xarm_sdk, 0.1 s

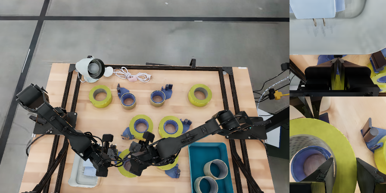R -161 70 116, 19 55 -82, 94 -33 0, 26. L -182 175 62, -4 -42 -90, 100 -6 -1, 0. Camera -305 20 1040, 42 1 -91, 2 -100 0
right.set_servo_cartesian([-161.0, 70.2, 115.9, -179.8, -35.4, 70.4])
right.set_gripper_position(275)
left.set_servo_cartesian([-181.6, 175.0, 62.3, -179.2, 25.2, 86.7])
left.set_gripper_position(0)

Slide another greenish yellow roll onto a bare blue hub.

right.set_servo_cartesian([-163.6, 74.0, 111.8, -179.8, -35.6, 70.4])
right.set_gripper_position(0)
left.set_servo_cartesian([-179.8, 178.0, 57.5, -179.8, 23.5, 86.1])
